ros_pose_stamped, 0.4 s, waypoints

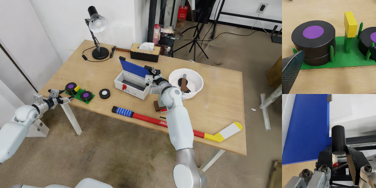R 767 -24 225, 79 57 -23, 33 -7 94, 20. L 565 471 56, 89 -20 -41, -21 -98 0, 87. Camera 30 -184 952, 58 17 -79, 28 -96 0
right_pose: {position: {x: 0.7666, y: -0.0243, z: 0.2253}, orientation: {x: 0.443, y: 0.648, z: 0.582, w: 0.212}}
right_gripper: {position: 0.0204}
left_pose: {position: {x: 0.5646, y: 0.4709, z: 0.0561}, orientation: {x: 0.834, y: -0.089, z: 0.541, w: 0.060}}
left_gripper: {position: 0.0871}

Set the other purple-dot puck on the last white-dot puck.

right_pose: {position: {x: 0.7665, y: -0.0243, z: 0.2252}, orientation: {x: 0.443, y: 0.648, z: 0.582, w: 0.212}}
right_gripper: {position: 0.0000}
left_pose: {position: {x: 0.5553, y: 0.3799, z: 0.0547}, orientation: {x: 0.841, y: -0.058, z: 0.538, w: 0.033}}
left_gripper: {position: 0.0880}
